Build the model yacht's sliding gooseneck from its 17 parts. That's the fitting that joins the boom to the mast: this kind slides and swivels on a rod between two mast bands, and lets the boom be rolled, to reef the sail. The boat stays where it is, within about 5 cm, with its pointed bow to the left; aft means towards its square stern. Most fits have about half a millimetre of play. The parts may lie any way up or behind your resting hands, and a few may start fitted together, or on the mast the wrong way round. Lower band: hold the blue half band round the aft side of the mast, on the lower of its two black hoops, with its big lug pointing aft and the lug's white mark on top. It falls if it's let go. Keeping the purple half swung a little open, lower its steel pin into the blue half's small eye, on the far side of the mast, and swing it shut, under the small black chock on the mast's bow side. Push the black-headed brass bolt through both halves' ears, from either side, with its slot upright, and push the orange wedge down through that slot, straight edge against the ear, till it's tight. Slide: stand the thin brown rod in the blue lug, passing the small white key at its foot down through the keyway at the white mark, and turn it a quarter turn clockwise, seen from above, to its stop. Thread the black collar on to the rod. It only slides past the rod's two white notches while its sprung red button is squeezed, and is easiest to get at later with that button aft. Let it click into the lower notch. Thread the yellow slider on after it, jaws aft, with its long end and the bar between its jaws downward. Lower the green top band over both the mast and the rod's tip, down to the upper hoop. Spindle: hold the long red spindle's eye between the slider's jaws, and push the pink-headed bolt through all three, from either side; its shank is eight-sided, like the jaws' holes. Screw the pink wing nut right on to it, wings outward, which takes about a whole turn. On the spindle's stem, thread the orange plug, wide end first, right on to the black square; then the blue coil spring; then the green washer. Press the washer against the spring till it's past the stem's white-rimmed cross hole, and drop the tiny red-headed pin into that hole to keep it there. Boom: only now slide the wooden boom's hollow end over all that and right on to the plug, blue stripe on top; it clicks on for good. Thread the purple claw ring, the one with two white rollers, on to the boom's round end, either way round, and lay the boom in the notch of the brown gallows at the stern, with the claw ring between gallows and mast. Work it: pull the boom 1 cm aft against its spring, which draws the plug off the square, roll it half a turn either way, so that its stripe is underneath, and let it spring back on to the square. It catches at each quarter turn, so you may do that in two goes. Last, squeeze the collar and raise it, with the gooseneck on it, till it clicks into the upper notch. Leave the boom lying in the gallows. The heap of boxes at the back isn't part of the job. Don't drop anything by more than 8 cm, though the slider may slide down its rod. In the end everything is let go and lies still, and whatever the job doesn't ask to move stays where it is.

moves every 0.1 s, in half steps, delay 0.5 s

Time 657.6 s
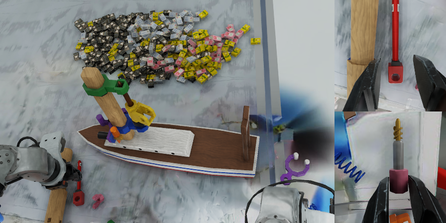C554 R527674289525597494473501404019e504619248 L408673330498598522599499514033e393613284

L498512504
L500510504
L500510504
L500512504
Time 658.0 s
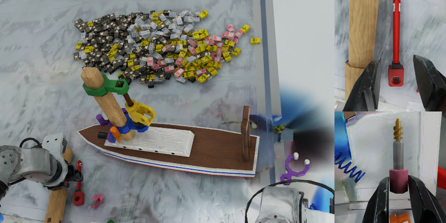C554 R527674289525597494473501404019e504619248 L408675330497598521599500514033e393613284

L500512504
L498512504
L500510504
L498510504
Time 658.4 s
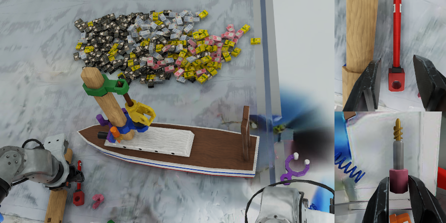C554 R527674289525597494473501404019e504619248 L407677331497598521599500514033e394613285

L500512504
L500512502
L500514502
L500510504
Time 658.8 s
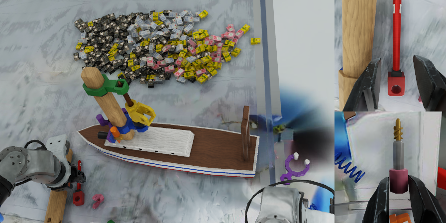C554 R527674289525597494473501404019e504619248 L407679331497598521599500515033e395613286

L498506504
hold
hold
hold
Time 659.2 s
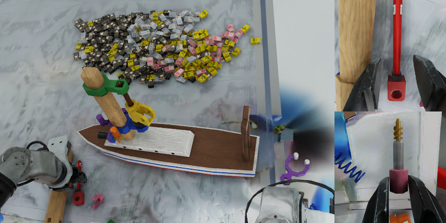C554 R527674289525597494473501404019e504619248 L407681331497598521599500515033e396613286

hold
L500502500500500500467
L502500500500500500467
L502500500500500500481
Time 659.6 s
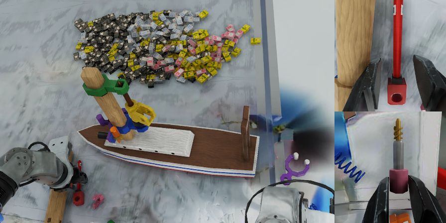C554 R527674289525597494473501404019e504619248 L407681332497598521599500515033e396613287

L500500500500500500492
L502500500500500500492
L502500500500500500492
hold
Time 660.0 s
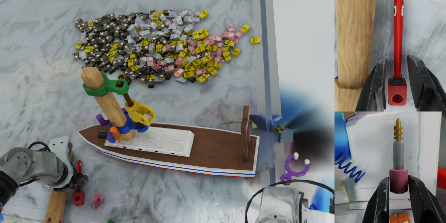C554 R527674289525597494473501404019e504619248 L407682332497598521599500515014e397613287

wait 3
R516488518507494489490 L502484500
R532474536513488476490 L502468500
R544460551520482465490 L504452496504502504492
R545454561524480463490 L505448491509504511492
R544448563524480463490 L507444491514508518492
R542444566524478463490 L509440495519508522492
R536440566524478465490 L508440499521510522492
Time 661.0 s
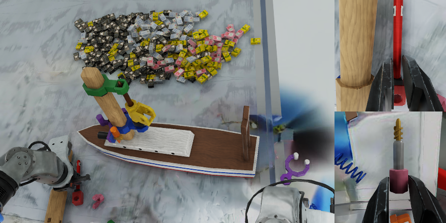C554 R529673290527596495474503403019e504619248 L407680332495598522599501515008e396614286

R534436566526476465490 L510440499521510522492
R528432565526476465490 L510440499521512522492
R526428565524476463490 L508442497521512522492
R520426566524476463490 L510444499521514522492
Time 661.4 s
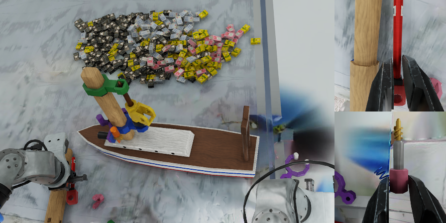C554 R536666299546588511488518402019e506618248 L407673330488596527599509512008e394615282

R518424566524476465490 L512446499519514522492
R511422563524474465490 L512446499519516522492
R507418564524474465490 L514448498519516522492
R501416562524474465490 L516448500520518520492
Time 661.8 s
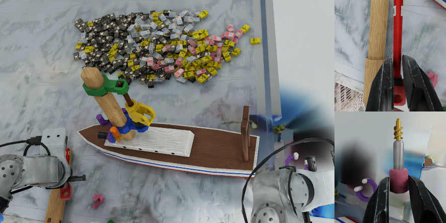C554 R542656309559575529506532405019e508617249 L408663330476589539597522508009e393616279

R497416561524472465490 L514450502520518520492
R493416557522472465490 L517448506520518520492
R488416556522472465490 L515448506521518522492e585550472
R482414556522472465490 L511448507521516522492e580540476
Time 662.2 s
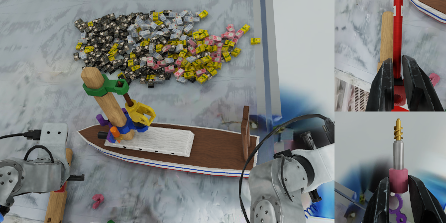C554 R545645320567558547527540412019e511616251 L410653330469580552594534504009e393616278

R478416553522472465490 L495444511524514529492
R474416549520472465490 L505450509521518526492
R469418546520470465490 L521454508521520522492
R465420544520470465490 L531456508520522520492
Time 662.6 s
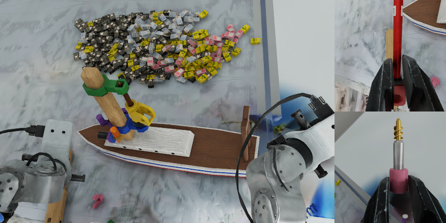C554 R544632329567538564549542424019e513614252 L415645331469570564591542498009e396618277

R461422543518470466490 L533458506520522518492
R456424539518470466490 L535460508518524518492
R456426535518470466490 L535460506518524518492
R451430532518470466490 L539464505518524516492
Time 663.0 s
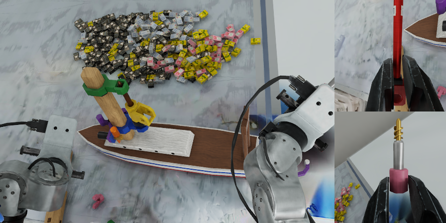C554 R540620338560519578569538438019e516613255 L416636333467557575584554496009e405623275

R449430530518470466490 L541466505518524516492
R447436526516470464490 L543468505516526516492
R446440524514470464490 L543470505516526516492
R446446520514470464490 L545476503516526514492
